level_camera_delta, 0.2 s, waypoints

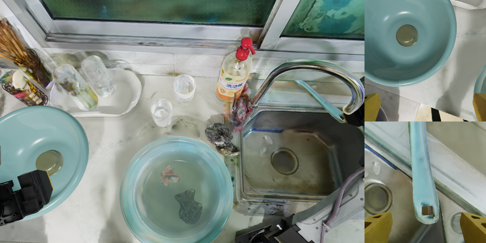R 560 684 317, -24 90 35, 83 1 55, 63. L -306 448 43, -14 89 43, 95 0 30, 86. Camera 754, 1 93 37, 100 -1 0

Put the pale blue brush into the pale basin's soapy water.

R496498502504497503501 L500500500500500500499
